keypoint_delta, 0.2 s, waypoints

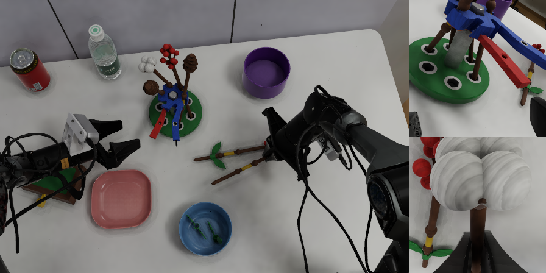R 144 955 316, -34 94 -8, 43 8 -90, 7. L -175 944 361, 83 32 45, 55 -47 -69, 85. Camera 1018, 0 94 35, 100 0 0

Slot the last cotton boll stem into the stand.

R482476502491495521485499535 L500500500497502503503498497
